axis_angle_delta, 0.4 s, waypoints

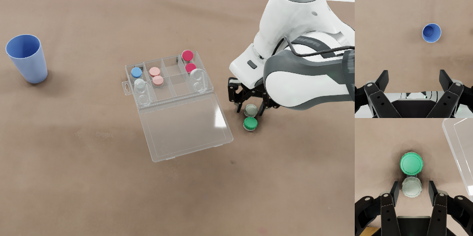R 490 -199 13, -1 1 -100, 11 99 1, 52. L 522 417 356, -4 0 -100, -2 -100 0, 87. Camera 6 -5 711, 54 -2 -84, 4 -100 5

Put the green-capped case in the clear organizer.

right position: -0.1 -0.2 0.1; rotation: -0.33 -0.94 -0.05 0.6; gripper: 1.1
left gripper: 8.8
